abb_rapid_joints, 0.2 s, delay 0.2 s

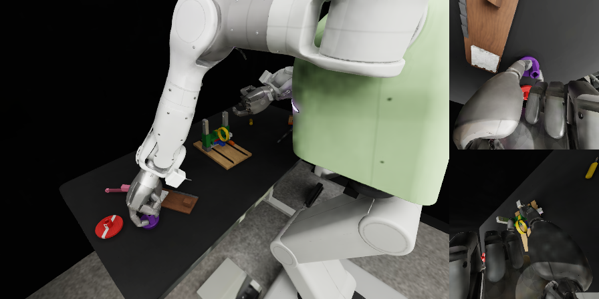R joints 30 -41 39 119 120 -4 30, 421 -50 212, 95 -3 -32, -1 -100 8, 28, tips -46 -77 197, -44 -113 198, -24 -79 96, -4 -83 91, 16 -88 80. L joints 105 -8 -108 76 47 -18 -26, 356 453 36, -25 -3 -97, -8 100 -1, 18, tips -42 81 194, -42 107 195, -25 76 99, -5 79 94, 14 82 85. Camera -67 610 564, 53 -62 -57, -76 -65 0
T_ROB_R: MoveAbsJ [29.7,-41.2,38.9,118.5,120.0,-4.3,29.7], vmax, fine, tool0;
T_ROB_R: g_MoveTo 28.4;
T_ROB_R: Set_thumb [-45.8,-77.4,197.0];
T_ROB_R: Set_index [-43.6,-113.2,197.5];
T_ROB_R: Set_middle [-23.9,-78.6,96.1];
T_ROB_R: Set_ring [-4.3,-82.7,90.7];
T_ROB_R: Set_little [16.3,-88.3,79.6];
T_ROB_L: MoveAbsJ [105.0,-7.8,-108.3,76.2,47.1,-17.6,-26.1], vmax, fine, tool0;
T_ROB_L: g_MoveTo 17.8;
T_ROB_L: Set_thumb [-41.6,80.8,194.4];
T_ROB_L: Set_index [-42.0,107.1,194.7];
T_ROB_L: Set_middle [-24.8,76.3,99.4];
T_ROB_L: Set_ring [-4.7,78.7,94.2];
T_ROB_L: Set_little [14.1,82.2,84.5];

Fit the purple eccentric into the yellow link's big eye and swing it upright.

T_ROB_R: g_MoveTo 30.2;
T_ROB_R: Set_thumb [-45.5,-77.9,196.8];
T_ROB_R: Set_index [-43.5,-113.0,197.5];
T_ROB_L: MoveAbsJ [105.4,-7.8,-108.3,76.9,47.1,-17.7,-26.0], vmax, fine, tool0;
T_ROB_L: g_MoveTo 0.0;
T_ROB_L: Set_thumb [-42.0,80.1,194.8];
T_ROB_L: Set_index [-42.2,107.7,195.0];
T_ROB_L: Set_ring [-4.8,78.8,94.1];
